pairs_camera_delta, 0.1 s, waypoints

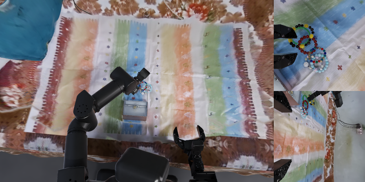R 264 175 1189, -7 -77 64, 100 -7 2, 82. L -26 -19 1388, 3 3 100, 73 68 -4, 7. Camera 1357, 2 -38 -92

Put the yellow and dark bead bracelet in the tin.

L: position x=+7 y=-6 z=-45 rotation rx=-0.2 ry=-2.0 rz=-6.6 grip=-7
